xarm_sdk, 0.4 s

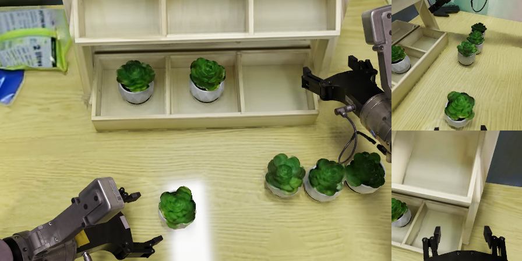R 460 -217 149, 80 15 -58, 17 -99 -2, 71. L 269 103 83, 28 -71 -64, -93 -37 0, 70. Camera 117 36 832, 36 -4 -93, -11 -99 0
right.set_servo_cartesian([460.3, -217.0, 149.2, -178.1, -54.4, 8.3])
right.set_gripper_position(850)
left.set_servo_cartesian([269.0, 103.0, 83.5, 179.9, -50.1, -68.0])
left.set_gripper_position(840)

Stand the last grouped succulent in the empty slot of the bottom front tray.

left.set_servo_cartesian([283.7, 69.3, 56.0, 179.8, -50.1, -67.9])
left.set_gripper_position(850)
